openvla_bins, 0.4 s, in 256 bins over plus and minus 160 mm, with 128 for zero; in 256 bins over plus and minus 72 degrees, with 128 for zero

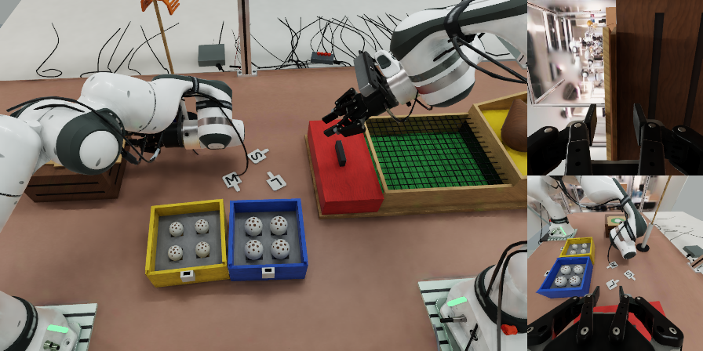R 166 -128 867, -73 39 56, 3 -80 60, 45. L -413 -113 1009, -100 6 -5, -1 61 79, 40. Camera 869, 0 -60 -80

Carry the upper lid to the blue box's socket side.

128 128 128 128 128 128 131 128 128 127 128 128 128 0
